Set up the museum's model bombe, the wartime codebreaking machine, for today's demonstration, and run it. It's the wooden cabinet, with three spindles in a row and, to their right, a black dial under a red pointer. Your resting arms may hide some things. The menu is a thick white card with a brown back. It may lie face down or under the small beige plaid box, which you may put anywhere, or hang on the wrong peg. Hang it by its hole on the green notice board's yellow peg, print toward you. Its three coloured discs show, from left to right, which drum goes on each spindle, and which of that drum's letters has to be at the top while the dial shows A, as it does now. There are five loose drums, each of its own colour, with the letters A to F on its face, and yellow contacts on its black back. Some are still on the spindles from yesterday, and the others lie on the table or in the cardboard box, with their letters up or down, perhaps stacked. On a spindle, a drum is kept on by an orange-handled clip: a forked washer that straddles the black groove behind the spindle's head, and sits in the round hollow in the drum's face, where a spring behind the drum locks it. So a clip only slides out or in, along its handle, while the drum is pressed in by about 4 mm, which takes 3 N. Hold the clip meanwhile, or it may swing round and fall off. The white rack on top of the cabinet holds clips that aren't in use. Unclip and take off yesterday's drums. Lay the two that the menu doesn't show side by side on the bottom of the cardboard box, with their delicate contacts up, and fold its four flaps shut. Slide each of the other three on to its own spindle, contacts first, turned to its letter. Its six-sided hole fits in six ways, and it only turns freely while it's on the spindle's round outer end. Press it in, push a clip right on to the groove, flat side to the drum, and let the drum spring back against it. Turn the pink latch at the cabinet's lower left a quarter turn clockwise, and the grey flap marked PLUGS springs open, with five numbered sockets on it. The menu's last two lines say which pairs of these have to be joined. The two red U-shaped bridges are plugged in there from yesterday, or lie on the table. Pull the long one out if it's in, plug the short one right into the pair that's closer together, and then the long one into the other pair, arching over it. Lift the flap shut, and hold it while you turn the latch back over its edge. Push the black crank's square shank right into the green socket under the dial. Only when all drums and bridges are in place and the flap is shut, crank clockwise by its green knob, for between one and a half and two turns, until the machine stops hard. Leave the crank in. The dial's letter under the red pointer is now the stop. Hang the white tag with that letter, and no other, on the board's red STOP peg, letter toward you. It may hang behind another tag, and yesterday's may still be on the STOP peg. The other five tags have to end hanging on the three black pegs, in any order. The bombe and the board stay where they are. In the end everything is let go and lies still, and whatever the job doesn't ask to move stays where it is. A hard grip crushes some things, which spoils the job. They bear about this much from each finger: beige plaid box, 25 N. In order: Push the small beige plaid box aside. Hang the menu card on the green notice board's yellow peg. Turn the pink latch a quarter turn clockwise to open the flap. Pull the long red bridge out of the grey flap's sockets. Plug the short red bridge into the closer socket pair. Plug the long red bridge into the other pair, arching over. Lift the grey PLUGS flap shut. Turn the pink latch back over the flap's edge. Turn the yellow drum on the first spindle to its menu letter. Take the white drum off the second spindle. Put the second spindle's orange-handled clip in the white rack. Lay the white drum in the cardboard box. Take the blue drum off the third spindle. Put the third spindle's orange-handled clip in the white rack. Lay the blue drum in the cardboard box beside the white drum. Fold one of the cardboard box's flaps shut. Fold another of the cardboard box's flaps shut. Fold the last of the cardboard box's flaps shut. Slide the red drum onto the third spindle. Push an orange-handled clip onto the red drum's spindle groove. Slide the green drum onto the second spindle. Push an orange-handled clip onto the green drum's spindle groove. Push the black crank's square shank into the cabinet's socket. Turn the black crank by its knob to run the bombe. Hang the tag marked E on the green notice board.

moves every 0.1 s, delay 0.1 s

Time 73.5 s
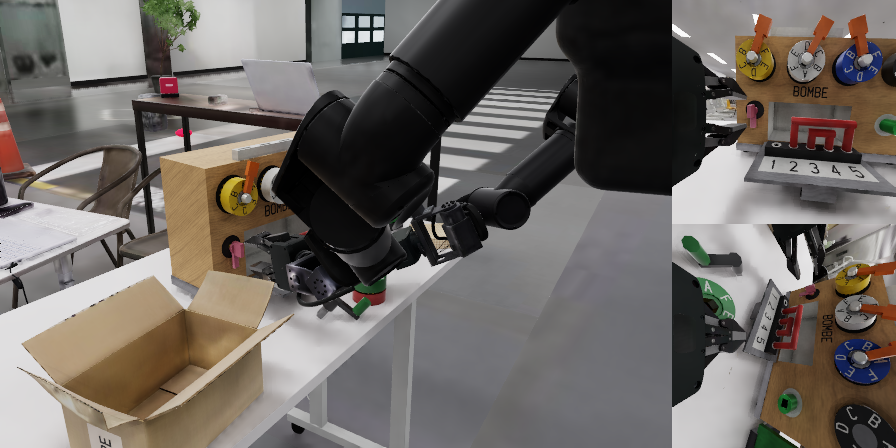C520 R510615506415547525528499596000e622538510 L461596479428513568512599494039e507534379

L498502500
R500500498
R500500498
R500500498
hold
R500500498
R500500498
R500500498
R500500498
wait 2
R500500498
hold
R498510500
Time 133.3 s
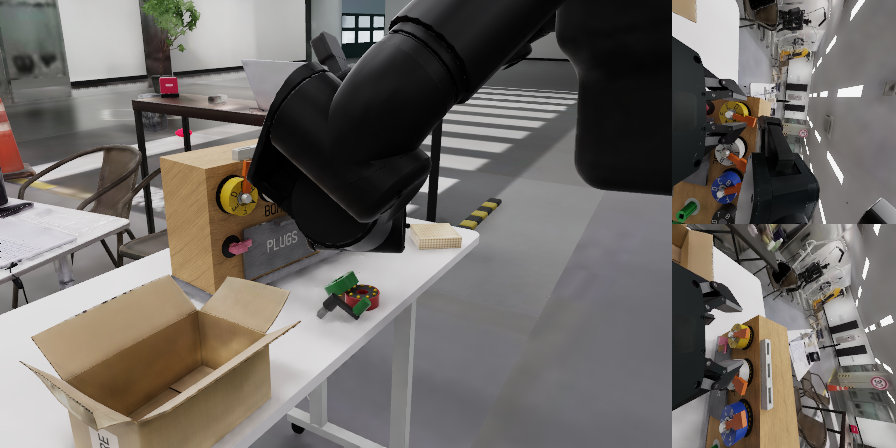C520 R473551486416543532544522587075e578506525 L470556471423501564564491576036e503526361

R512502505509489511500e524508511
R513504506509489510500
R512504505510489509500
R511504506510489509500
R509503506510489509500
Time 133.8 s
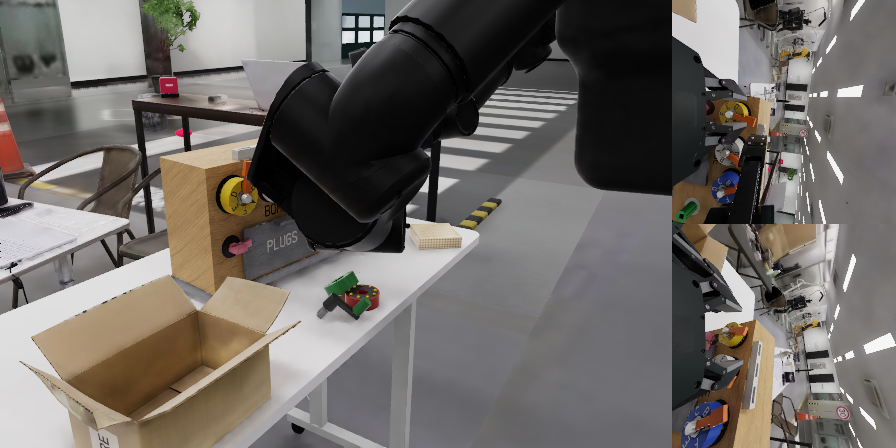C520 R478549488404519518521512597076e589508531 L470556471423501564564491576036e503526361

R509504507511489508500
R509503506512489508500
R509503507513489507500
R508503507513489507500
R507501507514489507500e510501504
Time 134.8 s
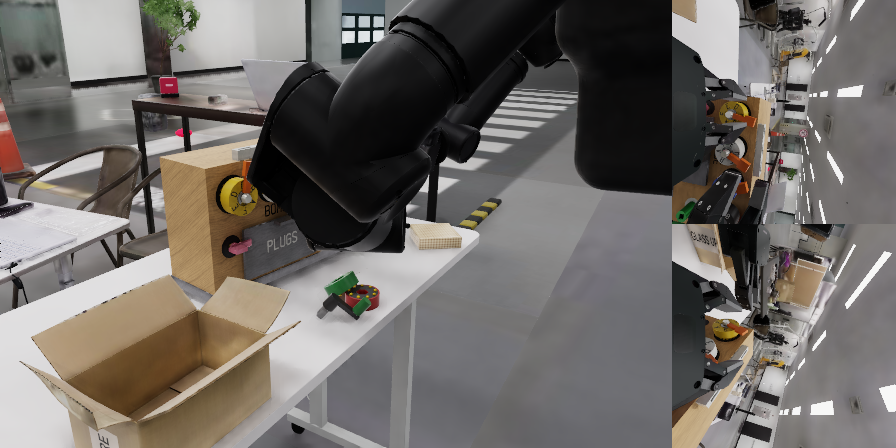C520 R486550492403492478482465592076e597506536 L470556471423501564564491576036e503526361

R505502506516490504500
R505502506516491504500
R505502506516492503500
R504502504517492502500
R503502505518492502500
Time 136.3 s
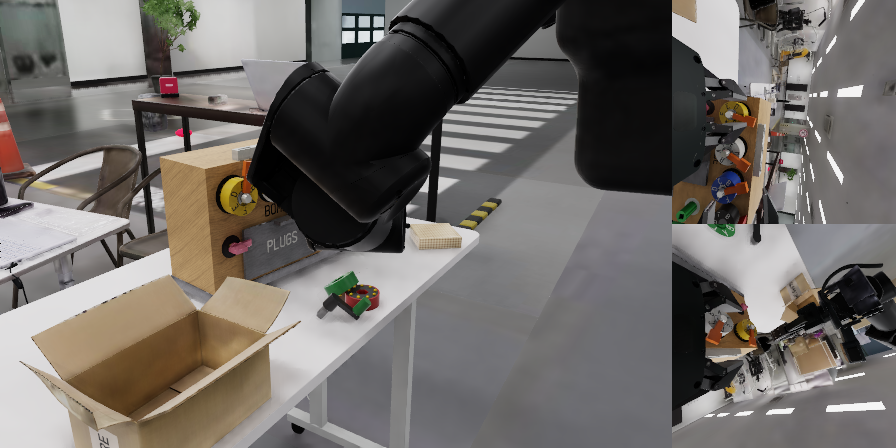C520 R492554498419526447462408512076e599487543 L470556471423501564564491576036e503526361

R502502501518498499500e507490504
R502503501519498499500e507491503
R500501501518499500500
R500502500518499500500
R501505500518499499500
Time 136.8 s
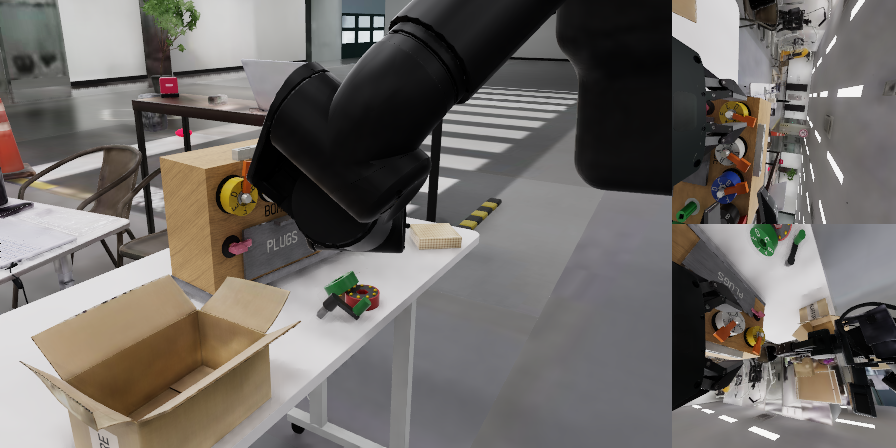C520 R492556499421544458462410479076e601481545 L470556471423501564564491576036e503526361

R501505500518500499500
R500504499519501499500
R501505498519501499500
R500505497518501499500
R500507497518502499500
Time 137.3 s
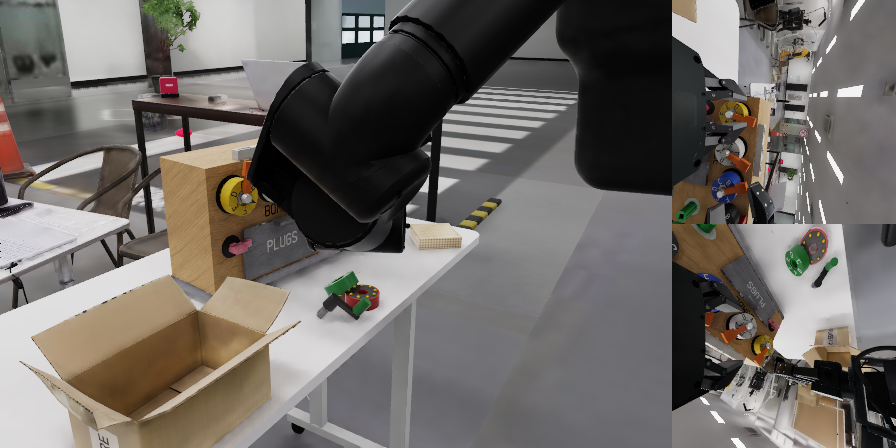C520 R492558501420556478460423450076e599478544 L470556471423501564564491576036e503526361

R499507497518502500500e485504495
R500508497518502499500e483506493
R500510497517504499500
R499509496517504500500
R500511496517504501500
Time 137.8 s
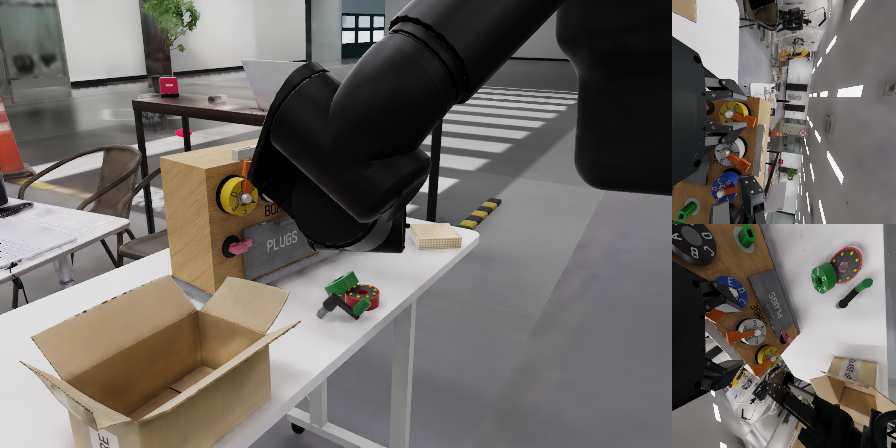C520 R490560502419558504456443430076e589479540 L470556471423501564564491576036e503526361

R499511497518504501500
R499513497518504501500
R497511497518504502500
R497512498517505502500
R496512498517506503500
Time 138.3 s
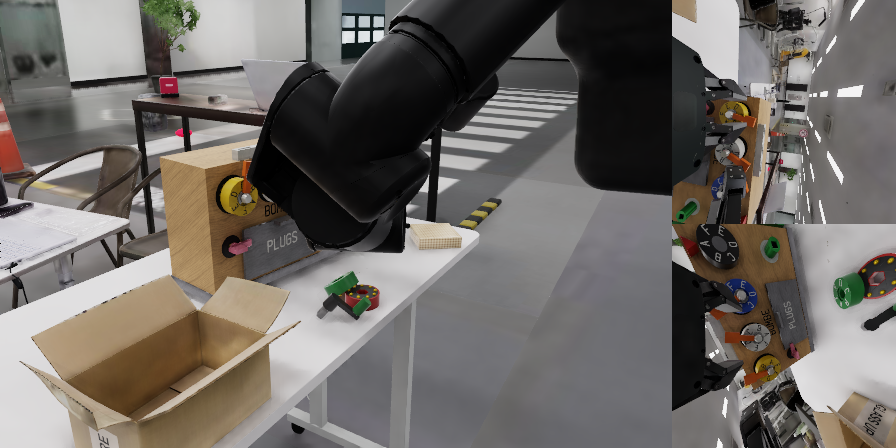C520 R488564501418549529451466420076e573484529 L470556471423501564564491576036e503526361

R495512498518506503500
R494512497518505504500e484529472
R493511497517505505500e492535476
R494514500516508505500
R492512495515506506500
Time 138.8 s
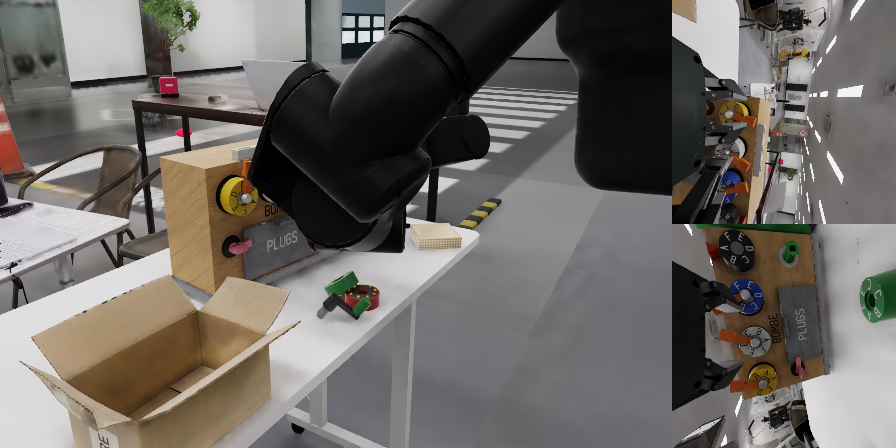C520 R485568501420529552443487419076e563495515 L470556471423501564564491576036e503526361

R493511496513504506500
R496511500509505505500
R499507499504503502500
R499506499504503501500
R496504499507503503500e511522492
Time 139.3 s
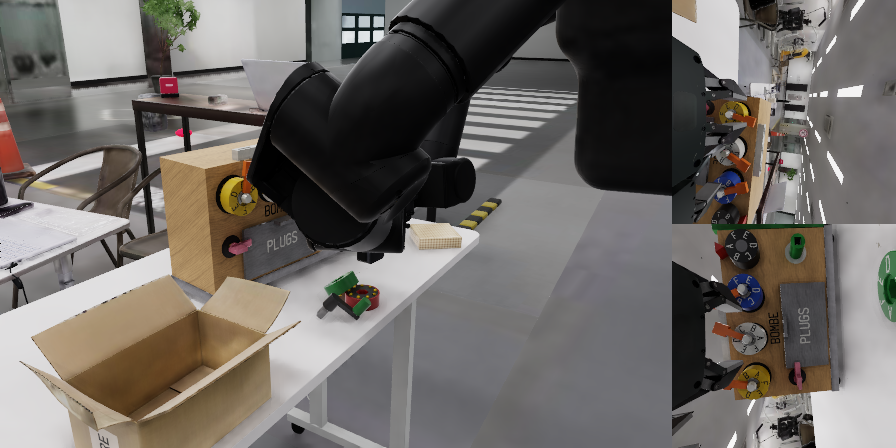C520 R482571500421512560439496421076e564510506 L470556471423501564564491576036e503526361

R496506500507504504500e514527489
R498508502506505503500
R499507501504504502500
R500504499
R500502500
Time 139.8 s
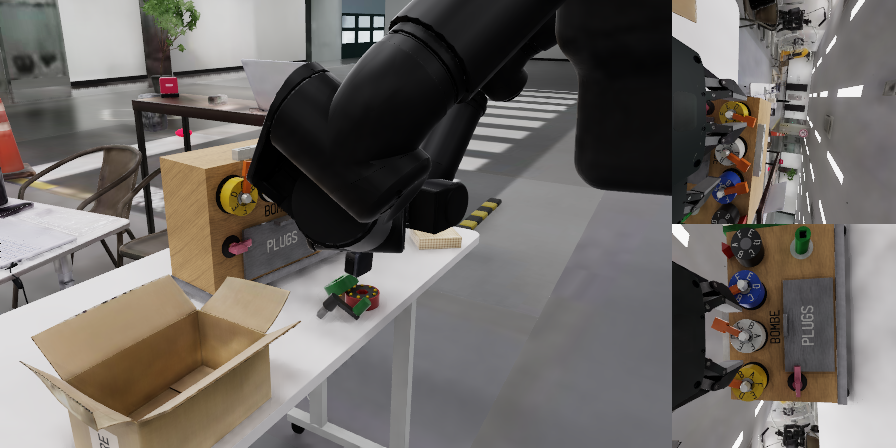C520 R480573500424501565435501424076e569520502 L470556471423501564564491576036e503526361

hold
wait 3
L516484497499500500500
L532469494498500501500
L541461498498501500500
L541463501496500500500
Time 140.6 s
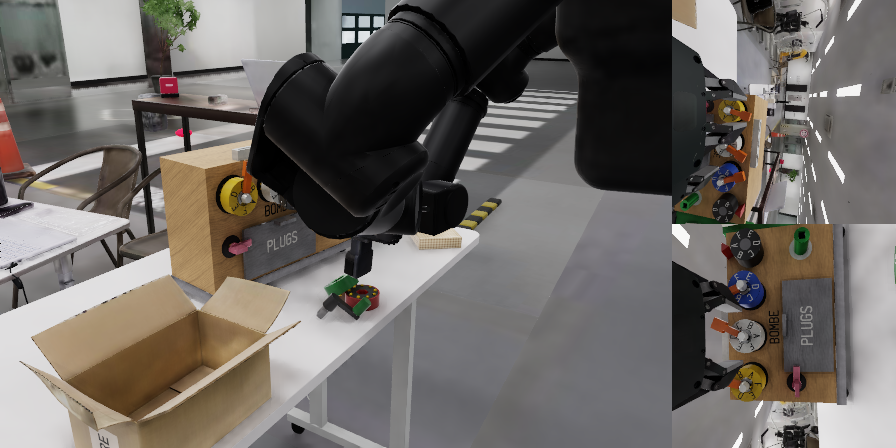C520 R480573500424501565435501424076e569521501 L478549470423502563563494577036e502524360

L540466510492500500500
L539470517488500500500e502510518
L528482527486501500500e506517529
L516497531485500499500
L504507532485499500500
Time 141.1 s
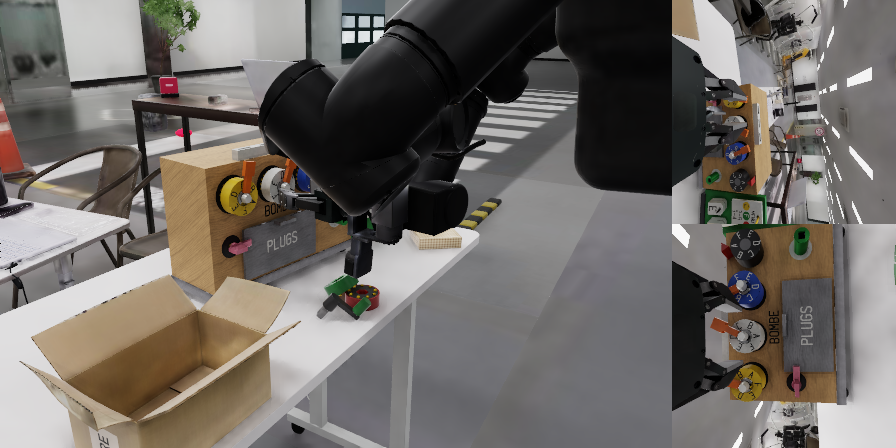C520 R480573500424501565435501424076e569521501 L494539477422517560562512577036e502526367

L497510533487499501500
L495508523491499501500e513514525
L493511521491499501500e517516521
L492521521489498499500
L491519523489498499500
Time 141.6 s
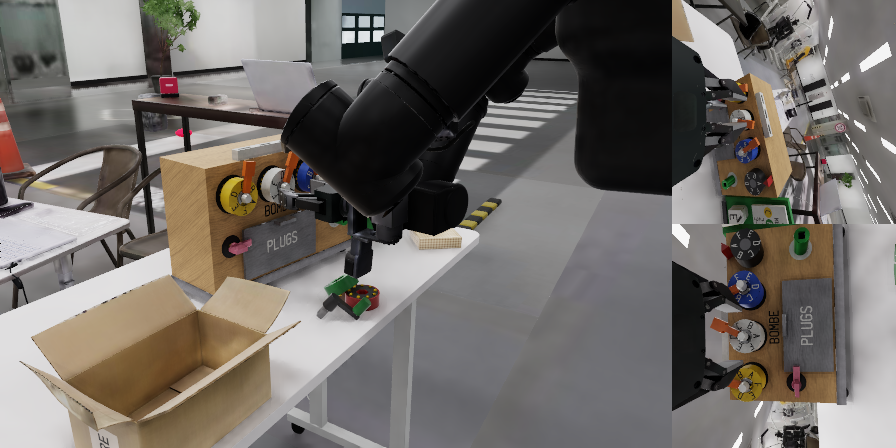C520 R480573500424501565435501424076e569521501 L493545490421529554561530573036e505532383

L494508514495499500500
L494505511497499500500e513509510
L494510511495500500500e516511511
L496513510495499499500
L496510508497499500500
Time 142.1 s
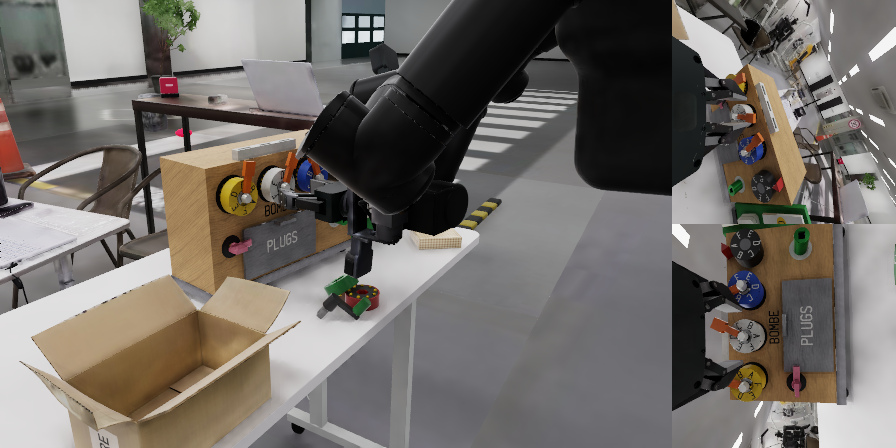C520 R480573500424501565435501424076e569521501 L489551498420535549560538570036e510535392

L496507507497500500500
L497505506
L498504506498500500500e511506506
L498504505e513508506
L499507504498499499500
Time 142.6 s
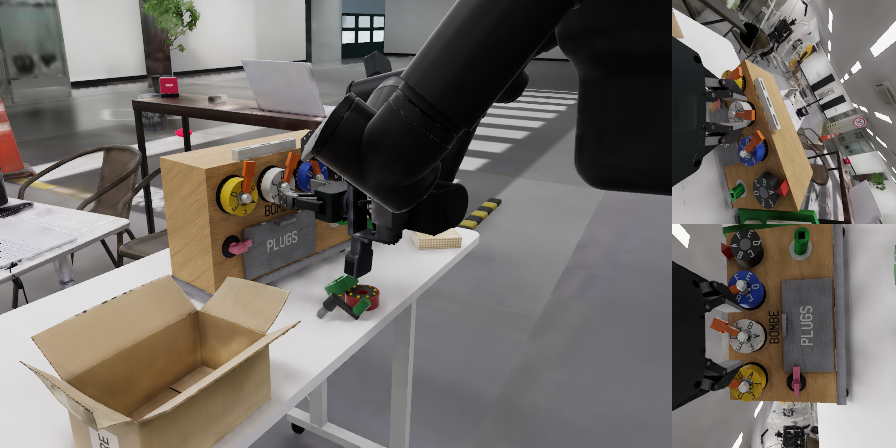C520 R480573500424501565435501424076e569521501 L487554501420537547560542568036e512535396

L498506504
L499502503
hold
hold
hold
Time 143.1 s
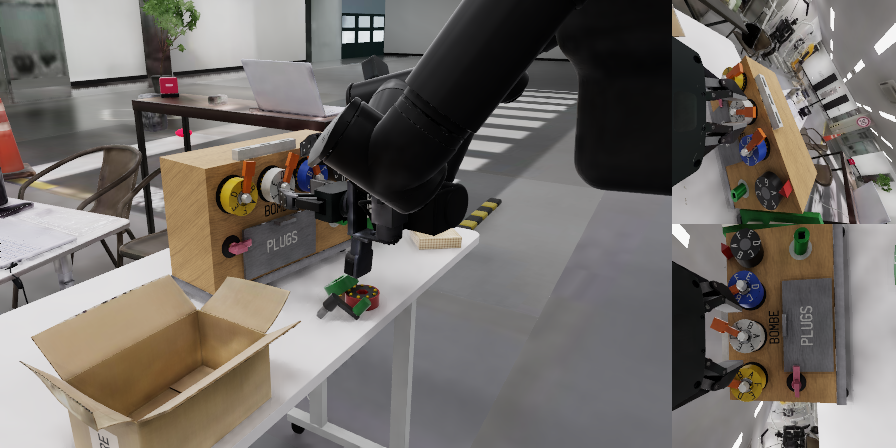C520 R480573500424501565435501424076e569521501 L486556502420538546560543568036e513536397

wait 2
R493500506 L493504505
R487499512 L486507509499500499500
R490498512 L487506507
R492499509e507508499 L489504506
R492500508e509510499 L491504505
R495502512 L492504504
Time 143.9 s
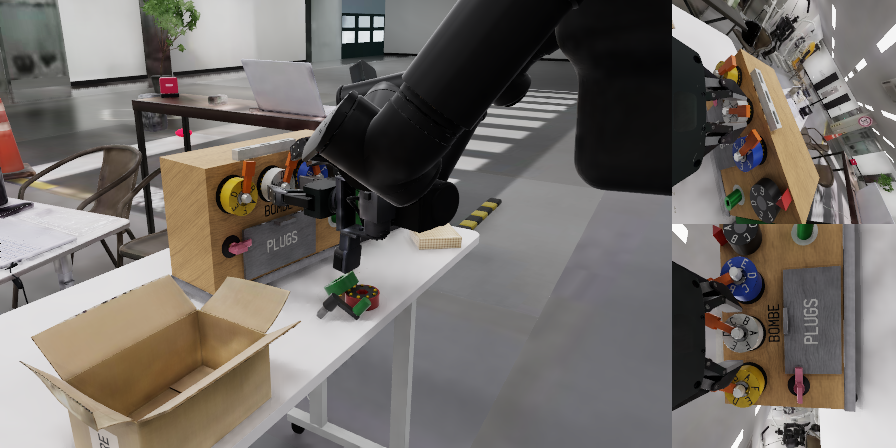C520 R474572503423500564436501423076e570522501 L481559506420539546560543568036e512535399

R496501508 L494503504
R498500504 L496502502
R497500503 L496502502
R495500504e505507496 L495502503
R495500505e506508496 L494503503
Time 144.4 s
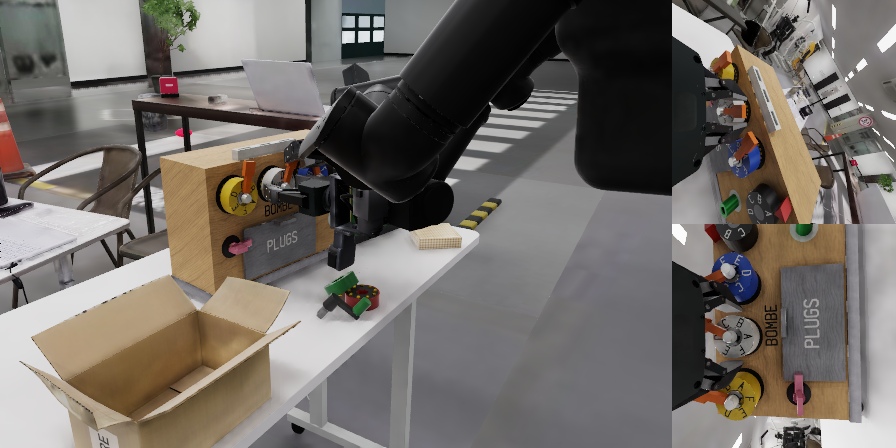C520 R472572506423500564436501423076e572523500 L478560507420539546560543568036e512534401

R498503508 L495502503
R499501505 L498501501
hold
R500500499500501500460 L500500500500500500465
R500500499500501500460 L500500500500500500465
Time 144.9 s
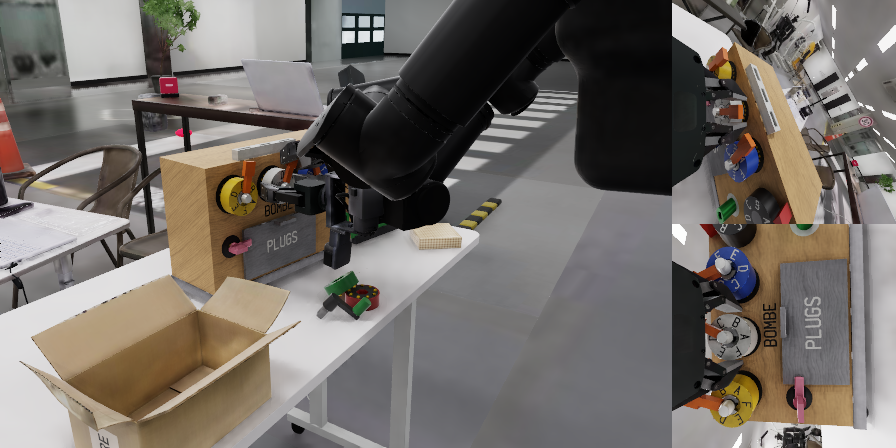C520 R470573508424500565435501424071e573525500 L477561508420539546560543568030e511534401

R501500501500501500460 L500500500500500500477
R501500501501500500460 L500500500500500500479
R501500501501500500460 L500500500500500500480
L500500500500500500479
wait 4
R499501502
R497501503
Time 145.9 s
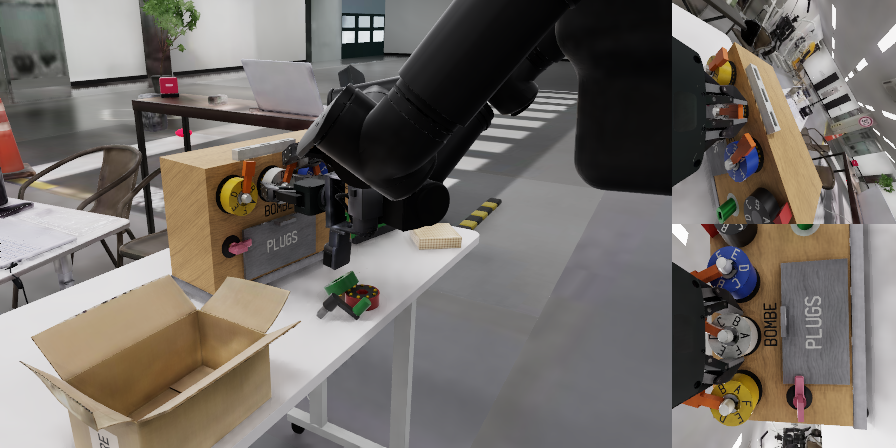C520 R470573508424500565435501424066e573525499 L477561508420539546560543568022e511534401

R496500504
R497500504
R498500503
R498500502
R499500502
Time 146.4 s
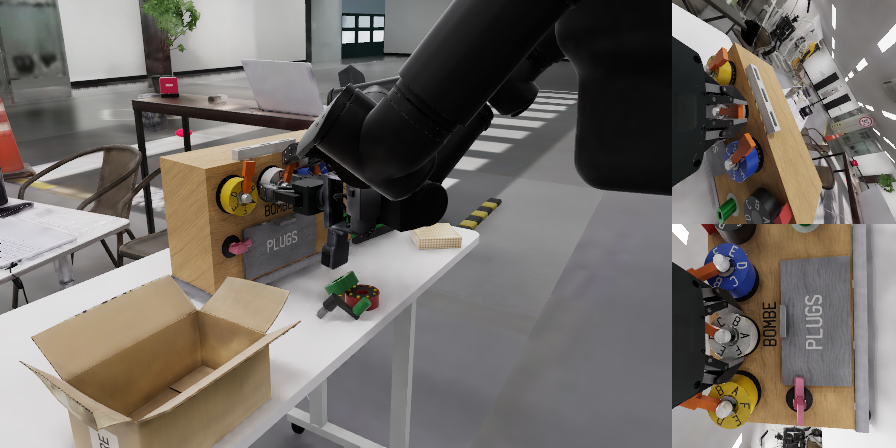C520 R469573508424500565435501424066e573525498 L477561508420539546560543568022e511534401

R499500502e503503500
R499500502 L501498501
L502496502
L502494503
L502492503
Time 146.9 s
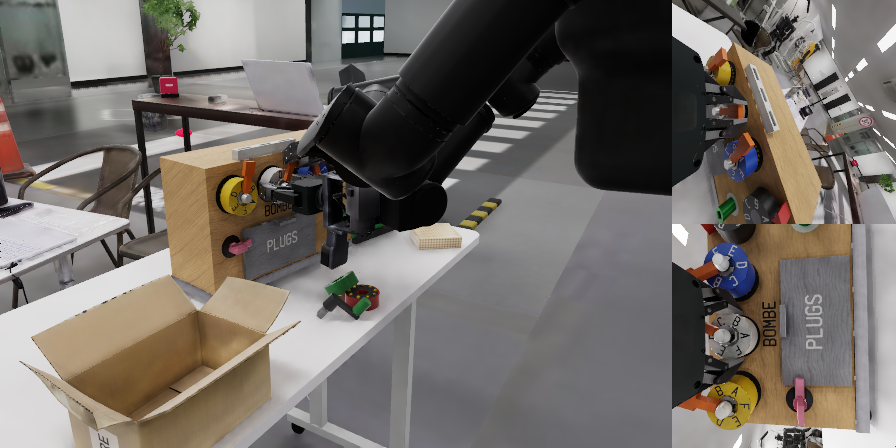C520 R469573509424500565435501424066e573526498 L477560509420539546560543568022e512533402

L503490503
L503489504
Re506505499 L504489504
Re507506499 L504488504
L506486504
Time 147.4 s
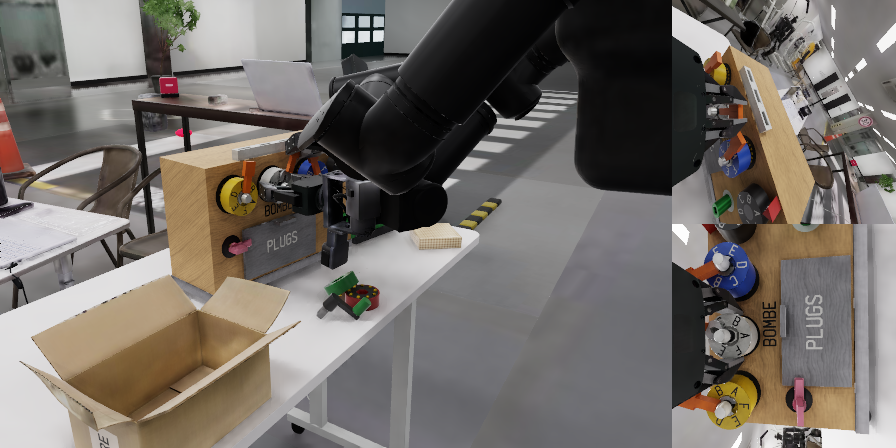C520 R469573509424500565435501424066e574527498 L478556510420540546560543568022e512533404

L507483504
R504500498 L510481503
R508500494 L512480502
R512500490 L514481501
R513501489 L514482500
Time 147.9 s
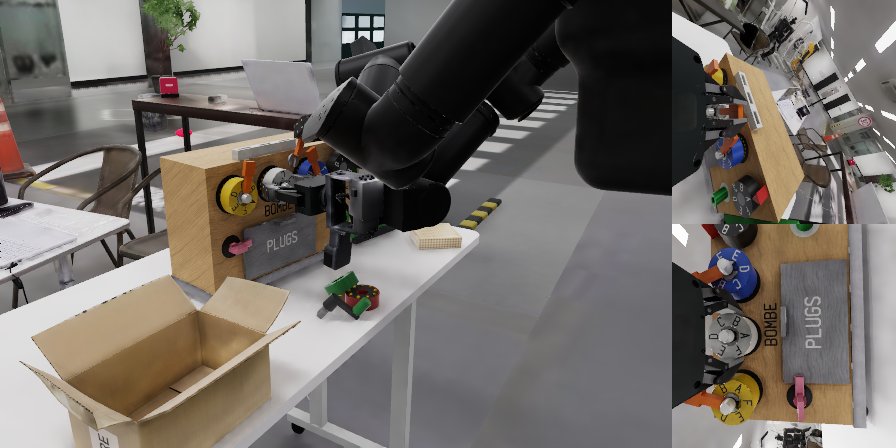C520 R471573507424500565435501424066e576527499 L483548511420539545560543568022e512532407

R508501493 L509489500
R508500493e510506503 L504497500
R511500491e512507503
R510501492
R508501494
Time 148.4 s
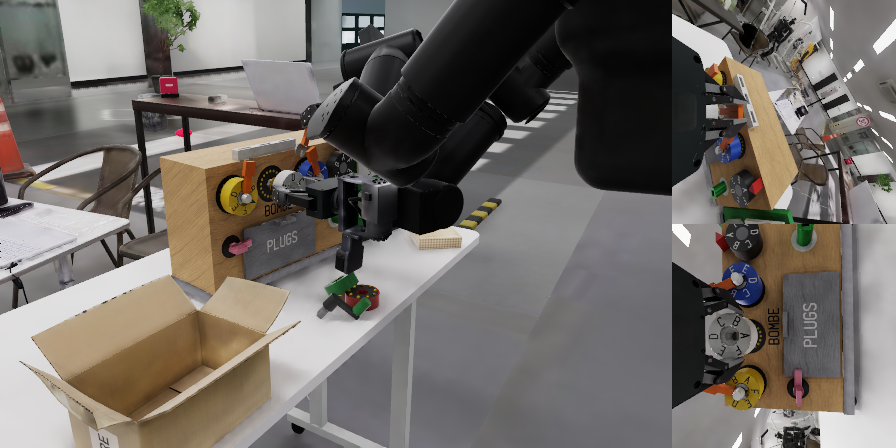C520 R476573503424500565435501424066e579529502 L486544511420539546560543568022e513532408

R506500494
R506499493
R505498491
R503498493 Le506504501
R502499494e507505499 Le506504501
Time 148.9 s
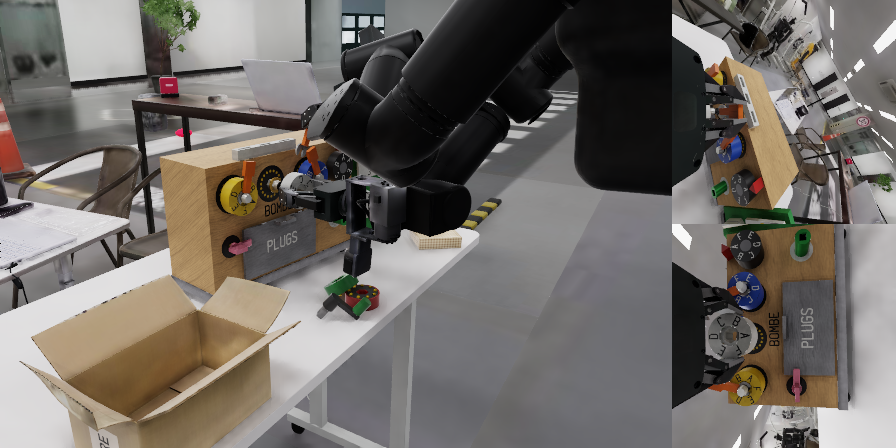C520 R480573501425501566434501425066e580529503 L486544511420539546560543568022e513532408

R503499493e508506499
R503499496
R500498497
R499497498
R499497498
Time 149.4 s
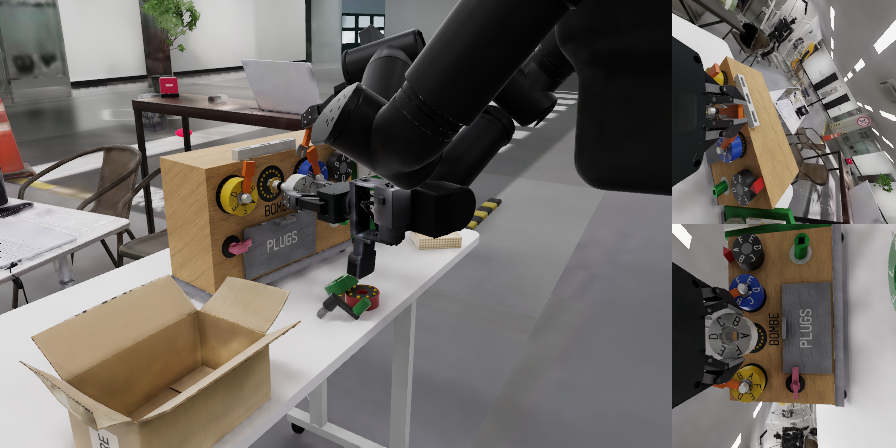C520 R481574500425501566434502425066e582531503 L486544511420539546560543568022e515533408

R499497498
R498497498
R499498498
R499499498
hold
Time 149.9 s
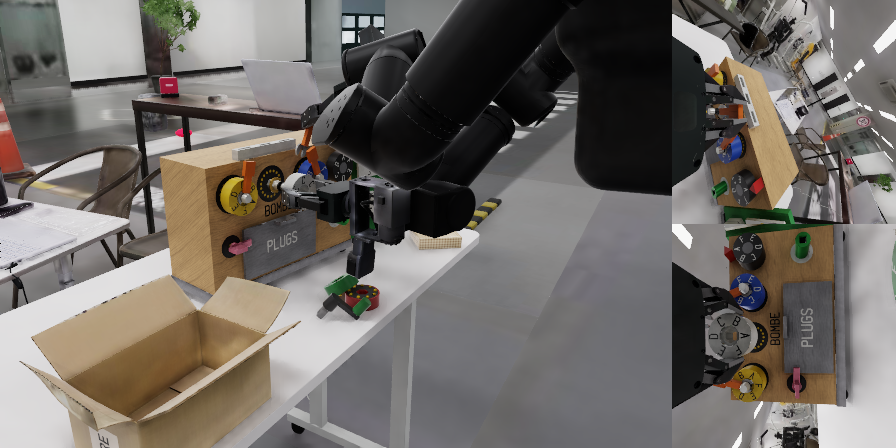C520 R481573499424500565435501424066e582531503 L486544511420539546560543568022e515533408

hold
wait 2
R507500494 L493486500503500498490
R515500487 L486473500506500495490
R516502486 L483470500507499495490
R520502483 L479473500508499494490
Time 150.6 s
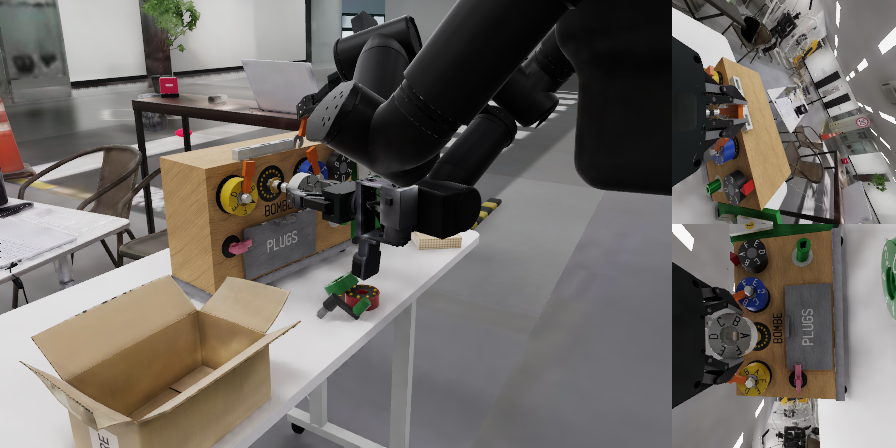C520 R484572496424500565435501424066e584531503 L483538511422541548562536570022e513532408

R524501480 L477475500510500492490
R518503484e517511498 L480481498507499495490
R507503494e515510496 L480492498507499494490
R504504503 L480498500509500492490
R501501501 L481500497507498494490
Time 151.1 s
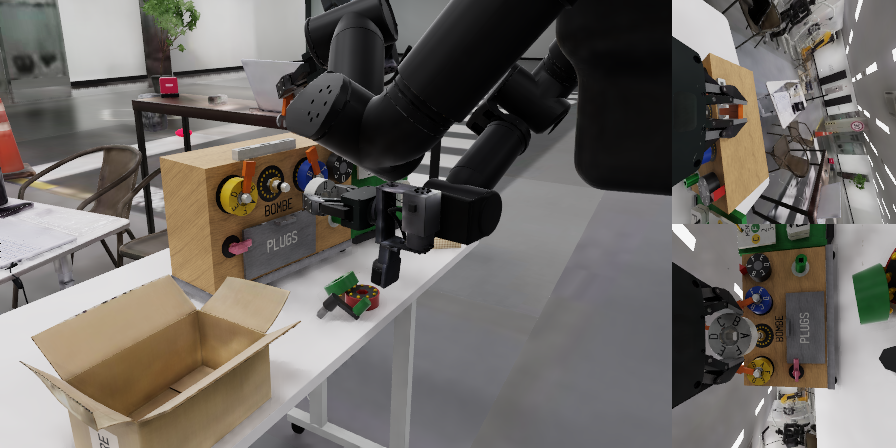C520 R491573490424500565435501424066e589534503 L474529512428542555566517573022e509530405

L487507498504499496490
L490511499504500496490e491497488
Re508505497 L489511497503499497490e490496488
Re509506496 L490508498501499498490
R502502502 L493506500502500498490
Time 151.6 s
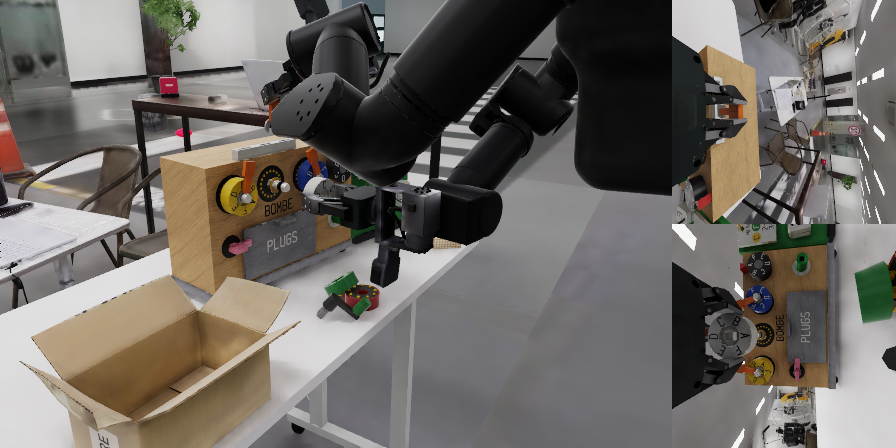C520 R491573490424500565435501424066e590535502 L468532511431543558566506575022e507530400

L493506500502500498490
L492507498502499498490
L493507498502499498490
L495506498e494496495
Re506504497 L497504498e494495496
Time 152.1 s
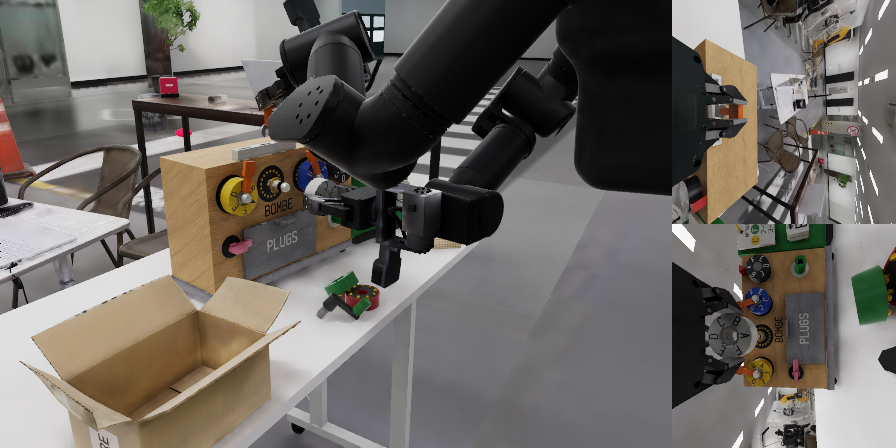C520 R491573490424500565435501424066e591536502 L466535511432543560566500575022e506530398

Re506504497 L497500499
R502502501 L498500500
hold
hold
hold
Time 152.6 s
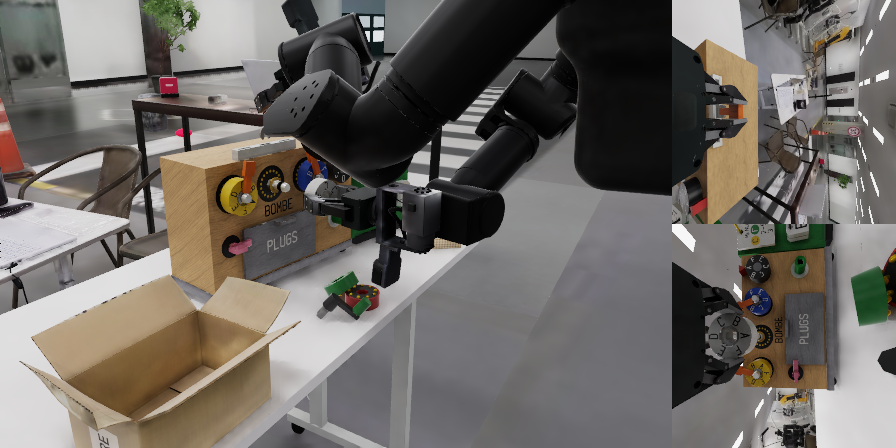C520 R491573490424500565435501424066e592537501 L465535511432543560566501575022e505529398

hold
hold
hold
hold
L500502500
L500504500
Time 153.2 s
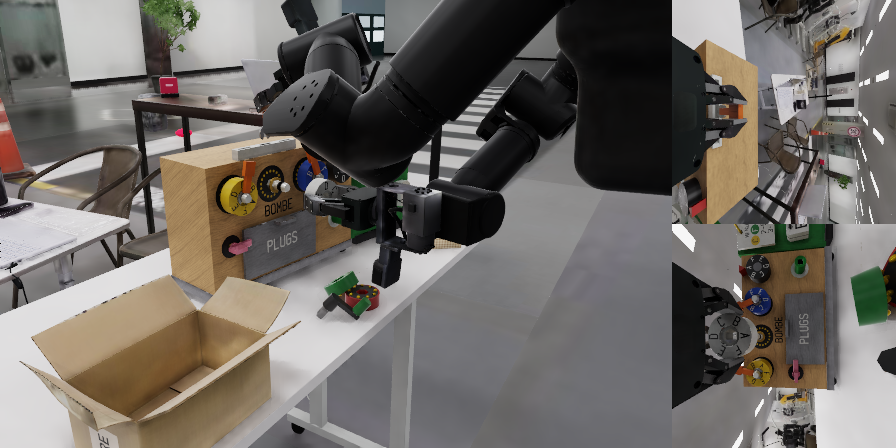C520 R491573490424500565435501424066e593537501 L465535511432543559566501575022e505529398

L500505499
L500507499
L501508500
L501508500
L501509500
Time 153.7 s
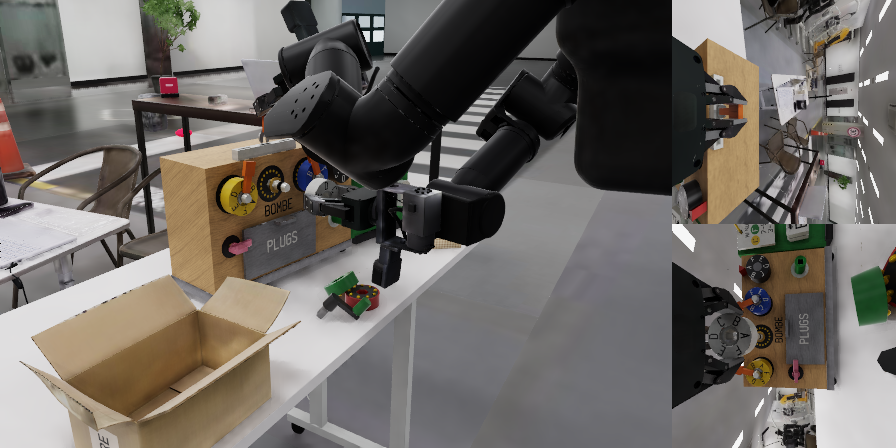C520 R491573490424500565435501424066e593537501 L465538511432543559566501575022e505530397

L501509500
L501509500e497499496
L501508500e497498496
L499504499
L500502500
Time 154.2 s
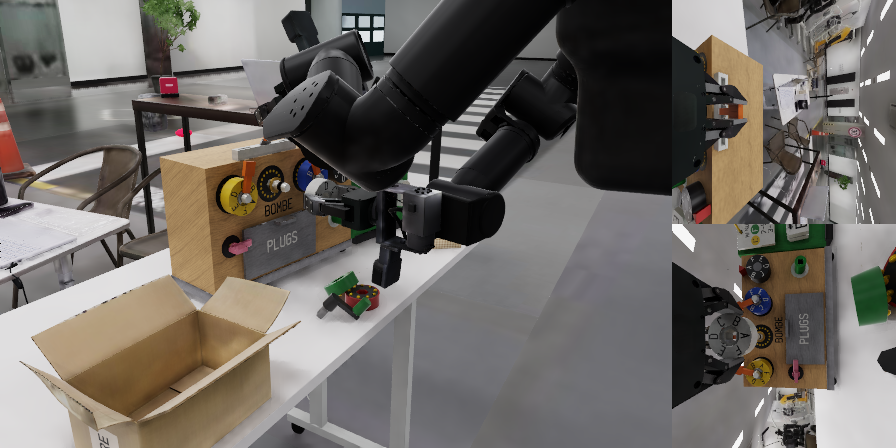C520 R491573490424500565435501424066e593537501 L465541511432543559566501575022e505530396

hold
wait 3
L501501500501500500515
L501501500501500500515
L501501499500500499513
L501499499500500500505
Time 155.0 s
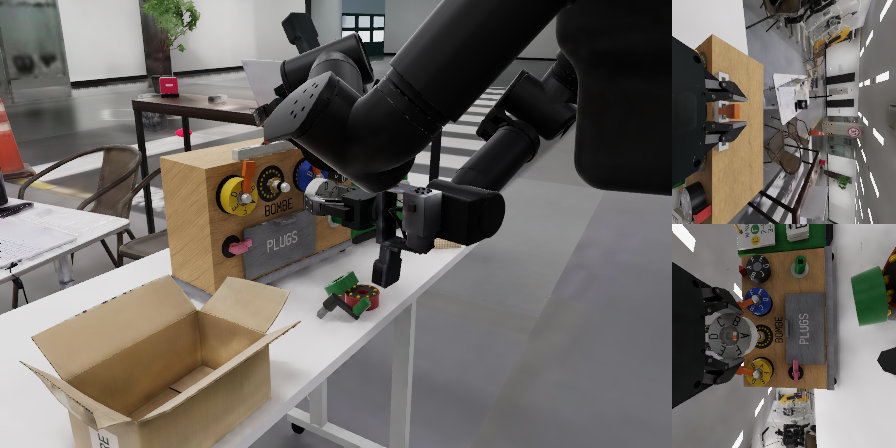C520 R491573490424500565435501424066e593537502 L465542511432543559566500575033e505530395

R501498498501493501490 L507494493
R503497496502485502490 L514490487
R506498498502483502490 L518489484
R506498498503483502490e519495521 L518489483500501499500
R505497497503482502490e518494520 L517496484501505495540
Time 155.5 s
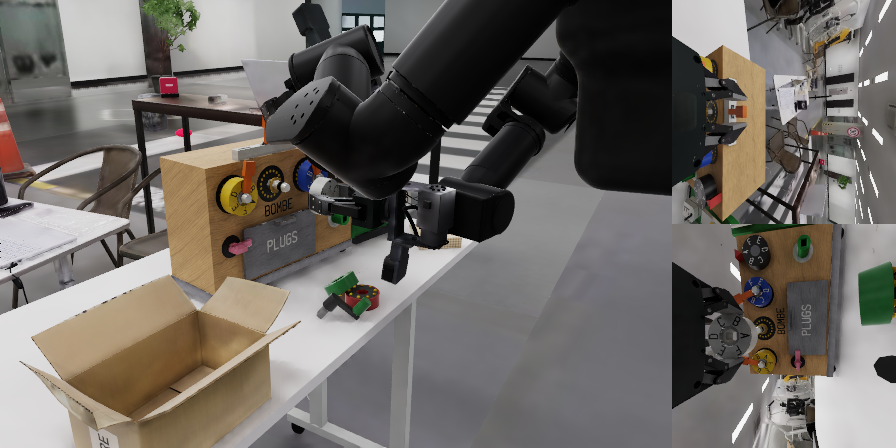C520 R492572488412496548452502412066e597535509 L471538506432543559566500575035e505531391

R507498499502483502490 L515502485502509492540
R507497498502483502490 L511507483501511490534
R506497497503483502490 L511508483502512489516
R506497497503483502490 L509508483502512489506
R506497498503483502490 L510510483502513489500
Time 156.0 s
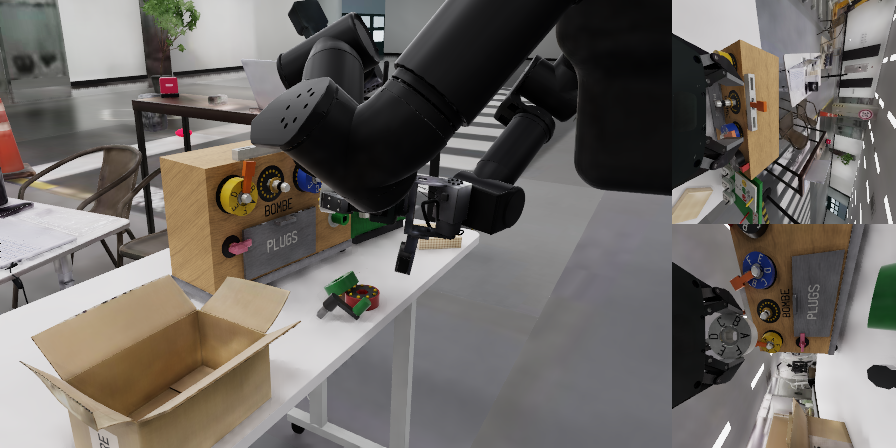C520 R495570485402491516483504402066e604531518 L479540499453551572578485561079e503530379

R507498499503483502490 L509509483502513489500
R507498499503484502490 L509510482501512489500
R507497499503484502490 L509509482501512489500
R506497498502483503490 L510509483501512489500
R507497499503483503490 L508510483501512489500
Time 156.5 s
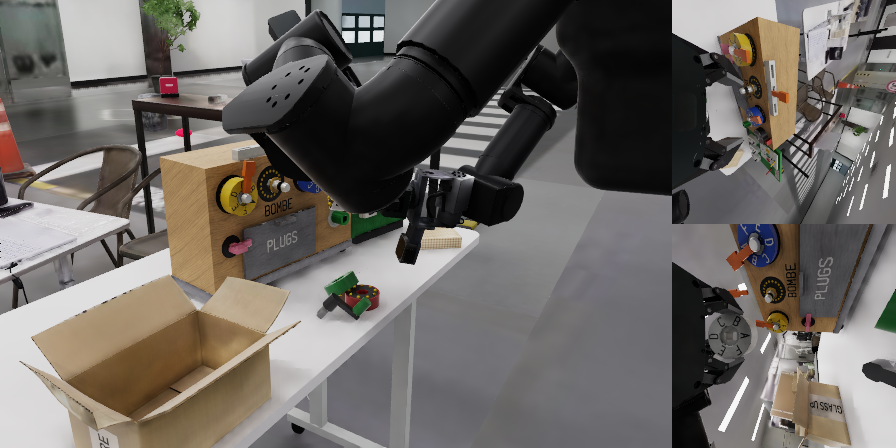C520 R499568482402487483516509402066e606526524 L486544491484554583586466539080e501525365

R507497498503484502490 L509511483501513488500
R508496498503484502490 L508511482501512488500
R508496497503483502490 L509510483501512489500
R509496497503483502490 L509510483501512489500
R509494496503483503490e497499501 L509510484502512488500
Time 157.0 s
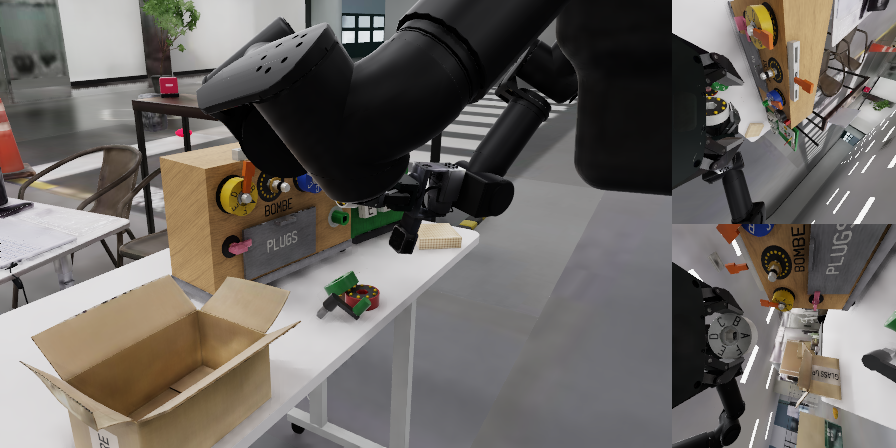C520 R503566479414485452546515413066e605524526 L493549483517551584583446515080e499520357

R511493494503483503490e497499500 L508510484502512488500
R511492495502485502490 L509510484501513489500
R515489490502485502490 L508509486501512490500
R518488488502486502490 L507507488501510491500
R515490492501490502490 L505506491501507493500
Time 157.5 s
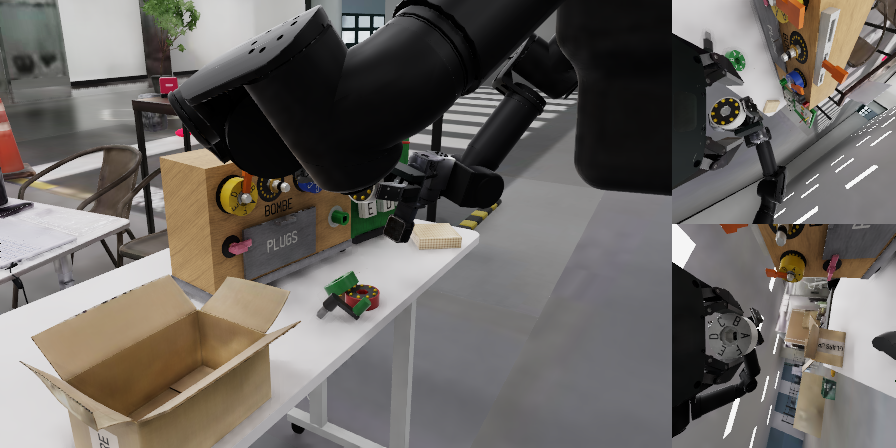C520 R511562474434485427570521432066e603522527 L499553475547541578571429495080e498518356

R507495498500496501490 L506505492501508493500
R501498500 L508505491501509492500
L506505492501507493500
L503503496500504496500
L503502497500504497500
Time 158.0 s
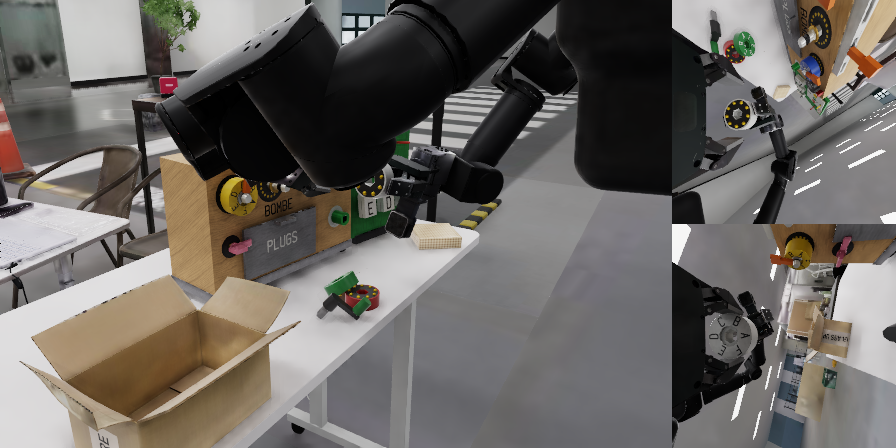C520 R514561473439484423574522437066e603520529 L503556470562533571560421484080e497517359

L504501496501505496500
L504503495501504496500
L504503496501504496500
L504503496501504496500
L503502497500504497500
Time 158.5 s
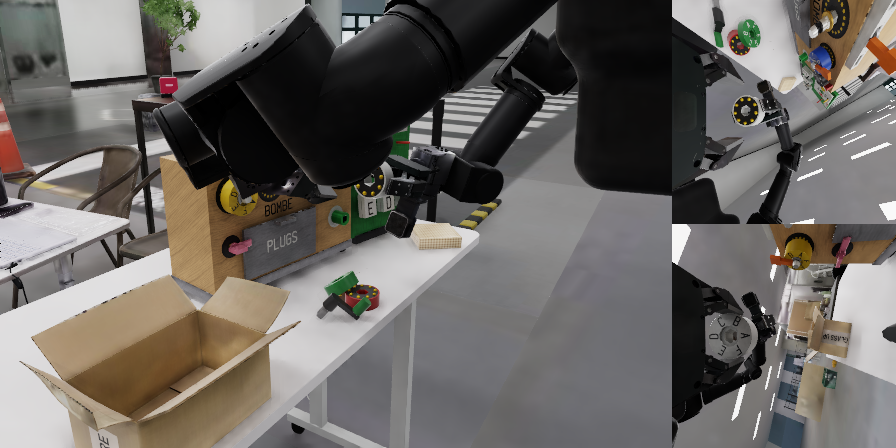C520 R514561473439484423574522437066e603520529 L505557468570527566552418478080e496518360

hold
hold
hold
hold
L508504508
L515507514501500500500
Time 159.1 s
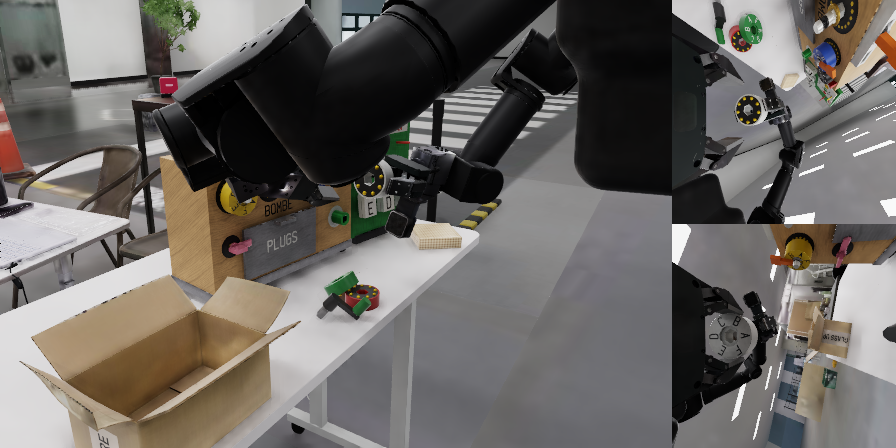C520 R514560473439484423574522437066e603520529 L506558468572526565551417477080e496518362

L516506513
L514505510
L512504510
L511504509
L509503507
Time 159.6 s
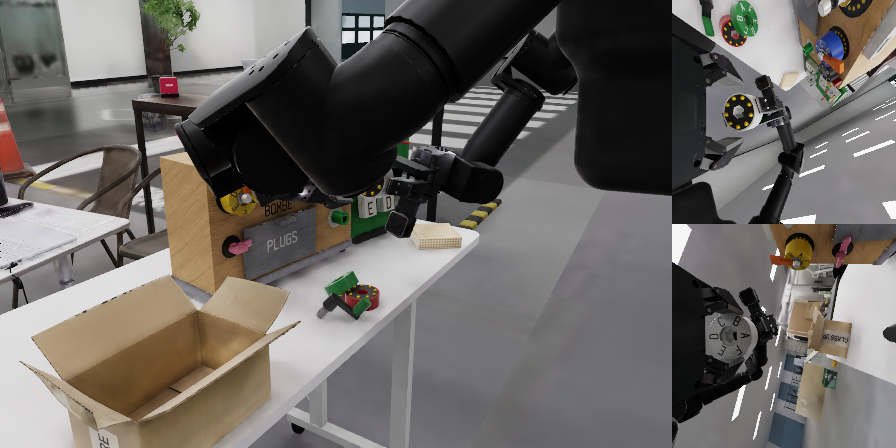C520 R514560473439484423574522437066e603520529 L512561474572526565551417477080e498521365

L506502505
L505502504
L506502504
L506502505
L507502505
